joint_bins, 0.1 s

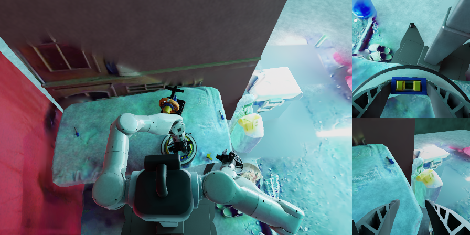R joints 16 28 -77 -134 60 -16 -51, 270 -384 117, 79 -34 -51, -39 -92 1, 40. L joints -1 -92 37 -74 -34 -15 -57, 274 -105 74, -43 -14 -89, -31 95 0, 48. Camera -169 -33 1320, 50 -3 -86, -5 -100 0

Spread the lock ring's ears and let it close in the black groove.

128 128 128 128 128 128 128 124 129 128 128 129 128 128 128 104
